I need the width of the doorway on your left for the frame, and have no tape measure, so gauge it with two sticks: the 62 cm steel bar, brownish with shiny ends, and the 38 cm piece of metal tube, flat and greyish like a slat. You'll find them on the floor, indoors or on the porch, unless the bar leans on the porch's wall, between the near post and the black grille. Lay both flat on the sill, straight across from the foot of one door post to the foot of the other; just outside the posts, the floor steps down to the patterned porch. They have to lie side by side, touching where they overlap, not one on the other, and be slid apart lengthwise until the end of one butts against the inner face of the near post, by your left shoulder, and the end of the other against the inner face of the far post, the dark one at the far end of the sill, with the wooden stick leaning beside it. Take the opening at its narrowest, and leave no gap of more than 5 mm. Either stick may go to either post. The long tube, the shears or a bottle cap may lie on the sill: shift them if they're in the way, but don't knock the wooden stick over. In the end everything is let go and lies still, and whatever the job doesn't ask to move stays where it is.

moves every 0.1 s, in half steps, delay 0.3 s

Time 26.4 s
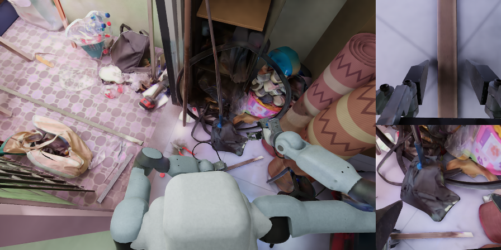C567 R586775352484584553594496534102e648674246 L552868315541590513531500405037e451743301

L500500500500500500480
L500500500500500500480
L490462498
L480424496
L459412500501504496490
L443420499500508492490
L420432503501508494490
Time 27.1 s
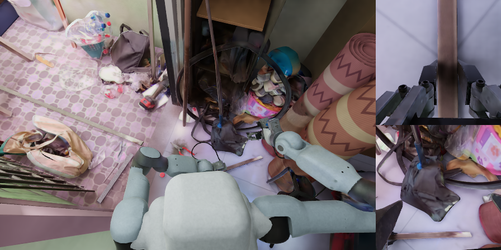C567 R586775352484584553594496534102e648674246 L549864315539591514531501405021e446741301

L418434502501506494490
L421432497501508494490e422416515
L418434500501508494490e426408512
L451458499500506498490
L484486497
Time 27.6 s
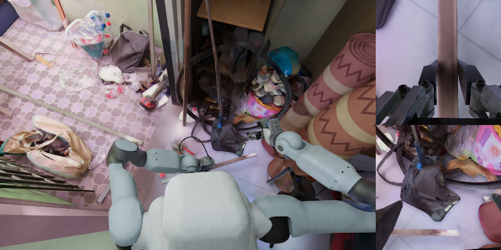C567 R586775352484584553594496534102e648674246 L531846316544589512527500404021e425727305

L506496491
L503500494
L501500496
hold
hold
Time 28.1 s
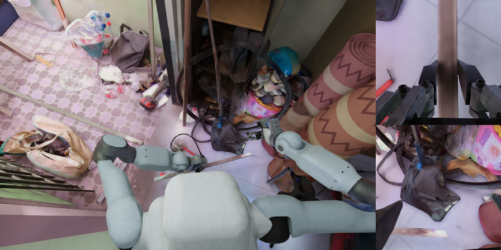C567 R586775352484584553594496534102e648674246 L522840317545588512524500403021e417716307

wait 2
L494500499e496496499
L472504497496496499490e491480504
L440508496492492500490e484460507
L404512502491488504490e478440510
L378508507491482504490e474426509
L355502514491476504490e469414504
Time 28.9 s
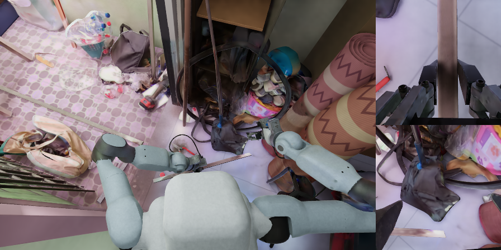C567 R586775352484584553594496534102e648674246 L519840315546588510526498403021e416713307

L332496524493470507490e468406498
L318484534497462507490e467402492
L313470541501458506490e466402485
L314460543505456505490e470408478
L320454544509456506490e472416474
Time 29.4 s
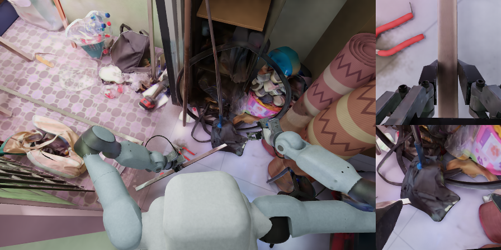C567 R586775352484584553594496534102e648674246 L486840319542590513547491412021e409694308

L336452537509460506490e475428473
L362454530509464504490e481440474
L394462522509472504490e486456479
L435476510506484503490e491474486
L473490503e495488493
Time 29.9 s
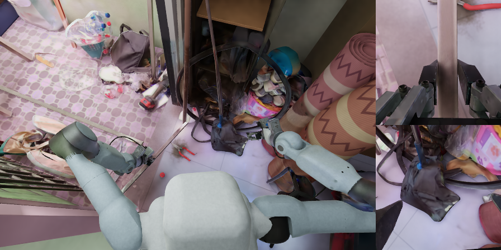C567 R586775352484584553594496534102e648674246 L443829330531589533577497437021e402673303

L494496501
hold
hold
hold
hold
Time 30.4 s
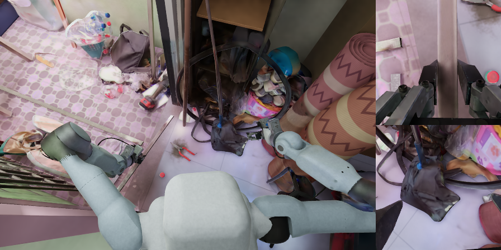C567 R586775352484584553594496534102e648674246 L432825332525588539584500445021e401669301

L509522518500494500490
L517546536498488500490
L524556545498488502490
L517540536500492502490
L518540534500492500490e510544512
L519550540500490502490e513554515
L523556547500488502490
L519538536500492500490
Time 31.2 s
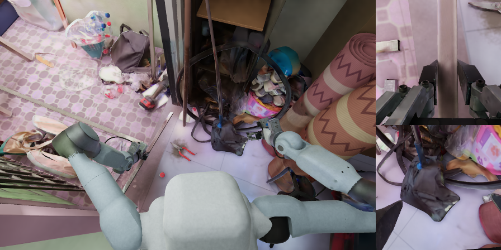C567 R586775352484584553594496534102e648674246 L436834340522589540588500453021e404678305

L517538536500494500490
L520548543498494502490
L529554548498494500490
L519536536
L516536534500496502490
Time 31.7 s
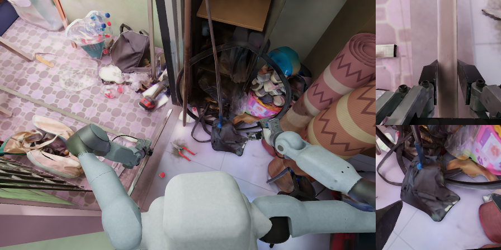C567 R586775352484584553594496534102e648674246 L440846349517590541592500461021e408689308

L521544539
L528544542
L518536534500498500490
L510532524
L508528520
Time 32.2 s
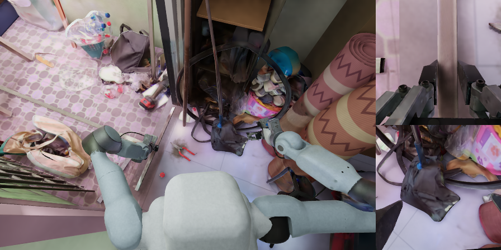C567 R586775352484584553594496534102e648674246 L447858359516590540593500464021e416701311

L505524515
L504518513
L504514509
L505514507
L507514507
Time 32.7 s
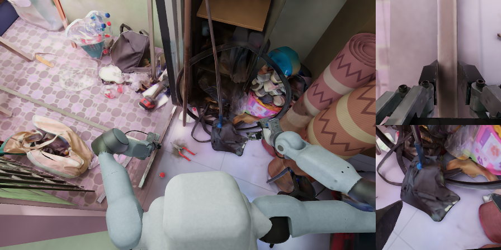C567 R586775352484584553594496534102e648674246 L448864363515590540594500465021e420708311

L504514509
L504512509
L503508505
L504504503
hold
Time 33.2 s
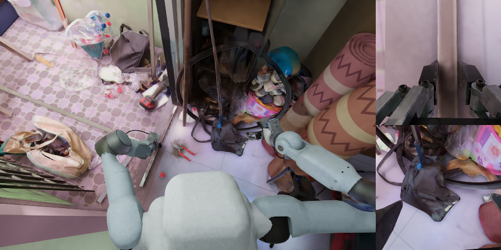C567 R586775352484584553594496534102e648674246 L449867365515590540594500465021e422712311

hold
hold
hold
hold
hold
hold
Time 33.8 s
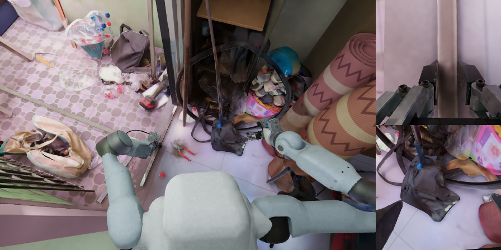C567 R586775352484584553594496534102e648674246 L449868365515590540594500465021e423713311

L500500502500498500490
L499500506
L499500506
L499500506
L501500504500498500490
L501500504
hold
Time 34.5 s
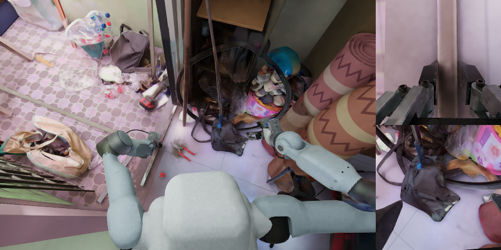C567 R586775352484584553594496534102e648674246 L449868366515590540594500466021e423713311

L499500504
hold
L501500504
hold
L501500504
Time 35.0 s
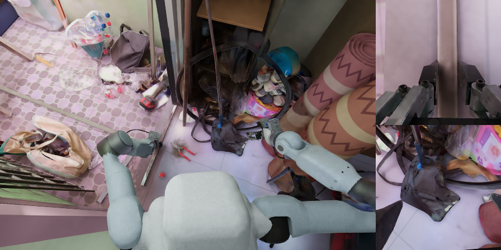C567 R586775352484584553594496534102e648674246 L449868367515590540594500466021e424713311

hold
L501500504e491504494
L503500505e491506494
L501498506
L498498508
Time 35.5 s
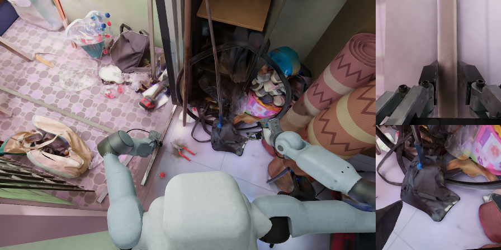C567 R586775352484584553594496534102e648674246 L450868368515590540594500466021e424714311

L498498510
L500500500
L500500500500500500490
L500498500
L498496500
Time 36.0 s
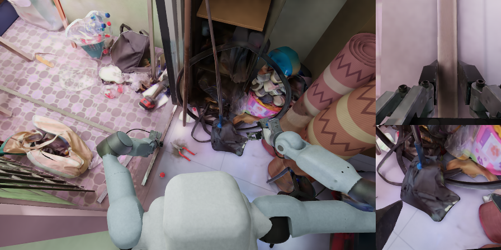C567 R586775352484584553594496534102e648674246 L450868367515591540594500466021e423714310

hold
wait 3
L498500500500500500532
L500500500500500500532
L500500500500500500526
L500500500500500500509
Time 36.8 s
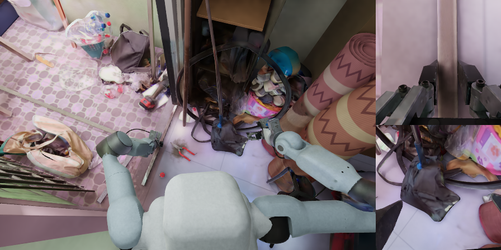C567 R586775352484584553594496534102e648674246 L450868367515591539594499466023e423714310

hold
hold
hold
hold
L498462498
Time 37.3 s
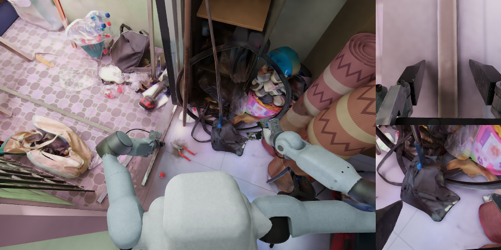C567 R586775352484584553594496534102e648674246 L450868367515591540594499466052e422713311

L498422498
L476430485495502503500
L459462461487504506500
L459488459489502506500
L460496466491502504500
L452502456487504506500
L436504451484504507500
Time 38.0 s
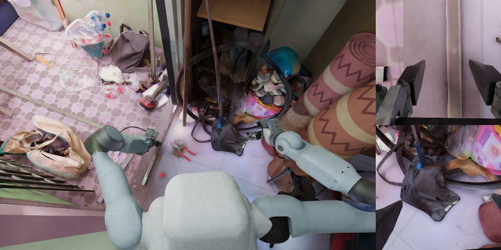C567 R586775352484584553594496534102e648674246 L445856363513593535594500465052e416701311

L463500472491502504500
L465500473491502504500
L455502461489504506500
L436502453486502508500
L461502470491502504500
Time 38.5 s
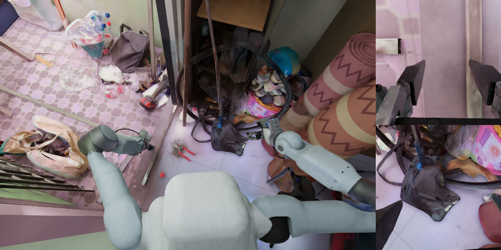C567 R586775352484584553594496534102e648674246 L434856353510596524593500462052e412697310

L463500472491502504500
L452502462487504506500
L435502455486504508500
L458500476493502507500
L460500474493500507500
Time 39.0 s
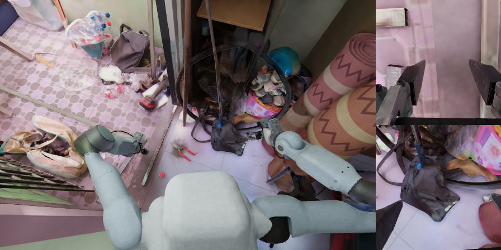C567 R586775352484584553594496534102e648674246 L422856343506599514592500460052e410694309

L452500464489502506500
L438502453484504507500
L458502476491502504500
L459500478493502505500
L450502462489502506500
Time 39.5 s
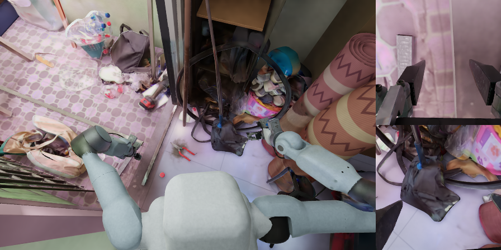C567 R586775352484584553594496534102e648674246 L410857333501600503590501457052e409693308

L436502451486502509500
L458502474491502506500
L461502472491502504500
L448502461489504506500
L436502451486504508500
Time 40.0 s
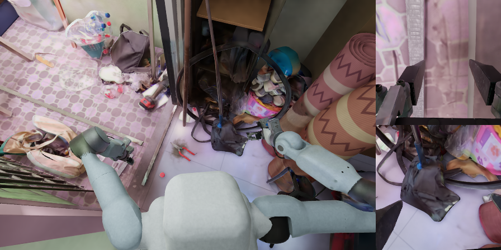C567 R586775352484584553594496534102e648674246 L400857326497600495590501456052e408694307

L459502470491502506500
L459504472491502506500
L450506462489502506500
L438506453486502508500
L440514454486504508500
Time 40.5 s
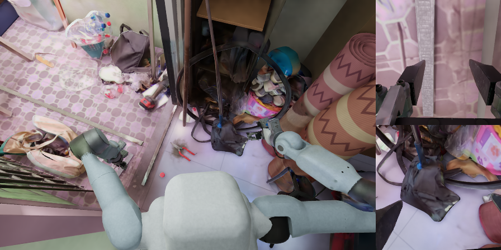C567 R586775352484584553594496534102e648674246 L390857318492599486588500453052e407695307

L441522456488504508500
L447524457488502508500
L468514475493502505500e492526488
L476516485495502503500e491524486
L480522486
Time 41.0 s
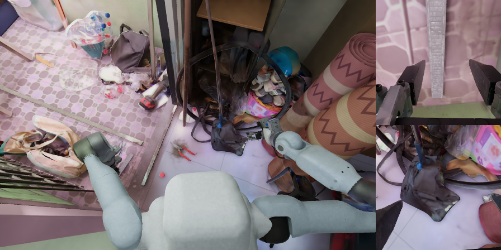C567 R586775352484584553594496534102e648674246 L375861305486596475587500451052e407702305

L479524482497500504500
L483518484497502504500
L488514489
L491512492498502500500
L491510494498500502500
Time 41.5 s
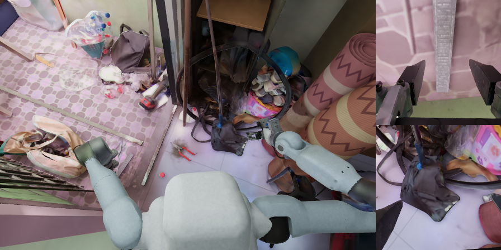C567 R586775352484584553594496534102e648674246 L370865301483594472587500450052e406708303

L491510494
L493510495498500502500
L493512493
L494508499
hold
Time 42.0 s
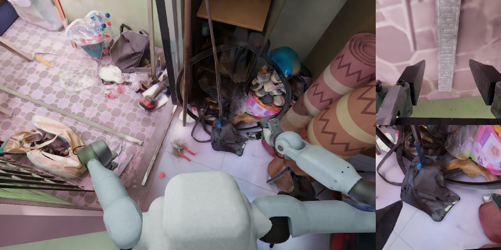C567 R586775352484584553594496534102e648674246 L368867299482594470586500450052e406711302

hold
hold
hold
L503522496
L503540494
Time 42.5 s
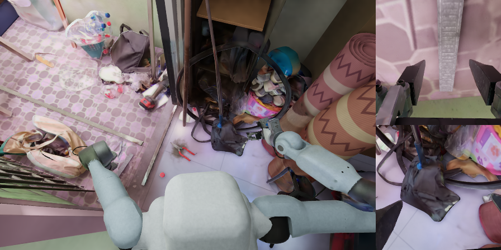C567 R586775352484584553594496534102e648674246 L367868299482594470586500450052e407715301

L502542492
L499530496
L498524502
L500522502
L500518502
L498516500
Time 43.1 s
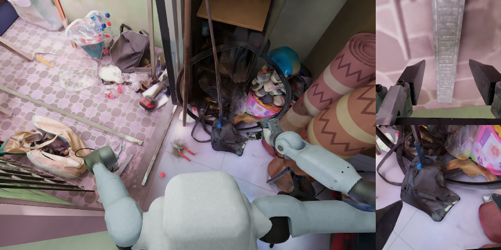C567 R586775352484584553594496534102e648674246 L367876297482594470586500450052e409722299

L498516500
L500514500
L500514502
L500510502
L498504500
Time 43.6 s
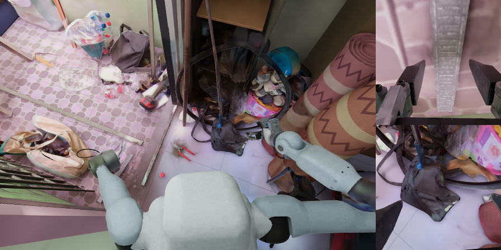C567 R586775352484584553594496534102e648674246 L367880297482594470586500449052e411728296

hold
hold
hold
L500500500500500500460
L500500500500500500460
L500500500500500500460
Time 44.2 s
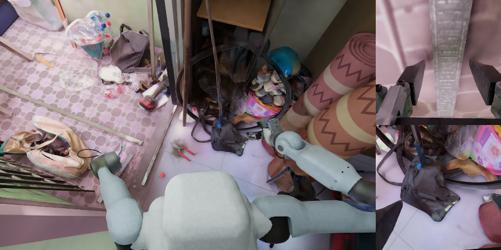C567 R586775352484584553594496534102e648674246 L367882297482594470586500449052e412730295

L500500500500500500470
L500500500500500500470
L500500500500500500470
L508458510
L519418518
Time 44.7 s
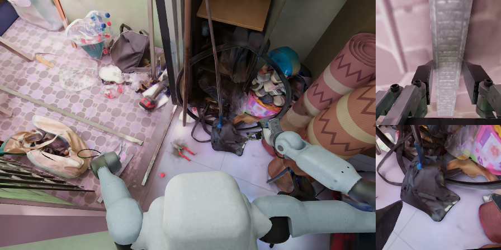C567 R586775352484584553594496534102e648674246 L367882297482594470586500449031e411728296

L536404523500498500490
L553412512498496498490
L567438501496492497490
L567458501498490500490
L573468500500490498490
L549480501500494498490
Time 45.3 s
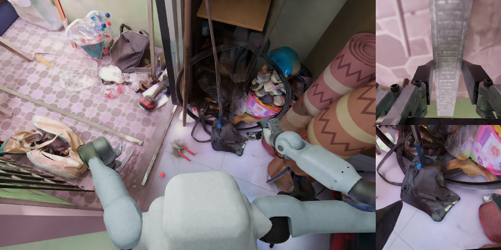C567 R586775352484584553594496534102e648674246 L375864302482594470587501451031e408708304

L548484495498494498490e522478521
L559484491498492500490e530476524
L571480493500494500490
L567490480500494500490
L573500469498496498490
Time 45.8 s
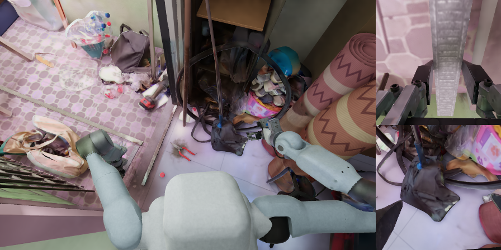C567 R586775352484584553594496534102e648674246 L389858302486594468591500459031e410699308

L574504466498496498490e533498519
L549502479e533498519
L533508478498500502490
L527516475
L540520473500498498490
